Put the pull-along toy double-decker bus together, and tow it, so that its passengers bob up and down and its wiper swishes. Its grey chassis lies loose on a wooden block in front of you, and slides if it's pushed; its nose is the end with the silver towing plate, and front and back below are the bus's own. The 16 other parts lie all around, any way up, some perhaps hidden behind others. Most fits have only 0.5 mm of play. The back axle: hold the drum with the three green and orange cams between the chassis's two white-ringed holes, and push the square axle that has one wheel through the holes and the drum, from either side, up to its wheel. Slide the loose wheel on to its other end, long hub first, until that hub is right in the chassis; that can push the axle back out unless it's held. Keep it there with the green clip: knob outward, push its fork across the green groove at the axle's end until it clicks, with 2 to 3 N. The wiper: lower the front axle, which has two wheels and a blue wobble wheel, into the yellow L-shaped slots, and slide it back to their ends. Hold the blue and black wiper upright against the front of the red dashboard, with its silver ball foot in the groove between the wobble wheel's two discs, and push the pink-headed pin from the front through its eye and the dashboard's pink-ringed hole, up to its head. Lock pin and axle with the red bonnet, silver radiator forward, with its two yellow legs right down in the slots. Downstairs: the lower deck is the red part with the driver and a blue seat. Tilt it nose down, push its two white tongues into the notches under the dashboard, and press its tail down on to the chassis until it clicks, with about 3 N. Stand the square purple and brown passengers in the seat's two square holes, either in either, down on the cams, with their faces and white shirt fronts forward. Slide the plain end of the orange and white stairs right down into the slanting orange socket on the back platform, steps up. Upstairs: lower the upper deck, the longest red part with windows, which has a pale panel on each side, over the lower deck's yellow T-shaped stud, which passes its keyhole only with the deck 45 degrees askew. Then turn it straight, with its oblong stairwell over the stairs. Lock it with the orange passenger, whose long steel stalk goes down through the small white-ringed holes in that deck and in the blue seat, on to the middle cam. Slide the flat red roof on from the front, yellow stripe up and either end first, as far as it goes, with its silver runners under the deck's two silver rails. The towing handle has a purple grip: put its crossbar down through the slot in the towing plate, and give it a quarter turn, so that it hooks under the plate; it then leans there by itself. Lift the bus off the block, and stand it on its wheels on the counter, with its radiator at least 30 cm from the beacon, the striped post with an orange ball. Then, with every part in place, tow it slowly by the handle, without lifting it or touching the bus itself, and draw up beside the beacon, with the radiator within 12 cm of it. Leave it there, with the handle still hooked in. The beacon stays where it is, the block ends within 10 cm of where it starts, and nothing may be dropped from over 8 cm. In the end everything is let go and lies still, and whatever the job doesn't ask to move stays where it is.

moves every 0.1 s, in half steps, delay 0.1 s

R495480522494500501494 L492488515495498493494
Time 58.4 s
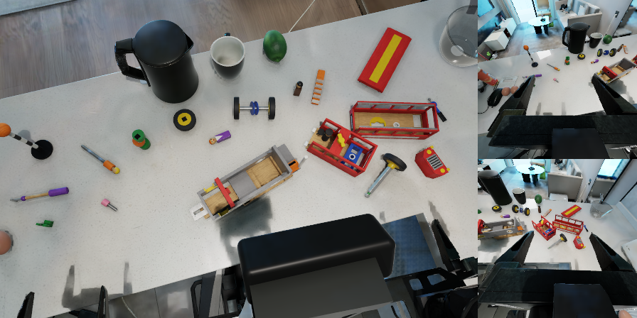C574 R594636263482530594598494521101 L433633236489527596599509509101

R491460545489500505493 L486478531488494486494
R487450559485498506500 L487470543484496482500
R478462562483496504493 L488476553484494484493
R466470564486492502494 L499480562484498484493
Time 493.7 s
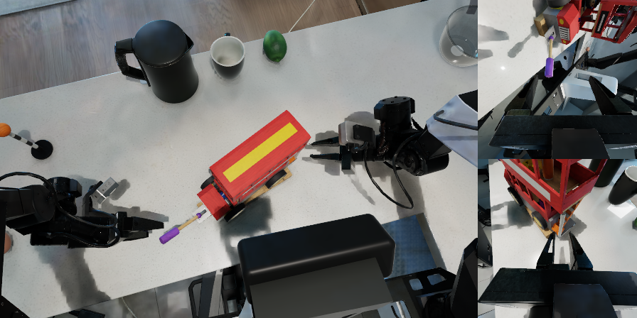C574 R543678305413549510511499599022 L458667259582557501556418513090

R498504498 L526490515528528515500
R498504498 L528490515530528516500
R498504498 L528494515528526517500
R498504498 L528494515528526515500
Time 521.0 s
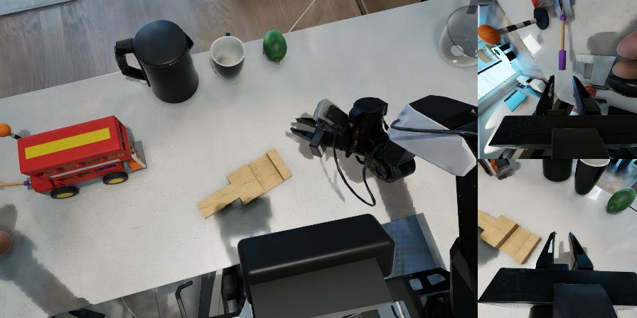C574 R534682322425550544550500586023 L351671277490582556483554418030

done
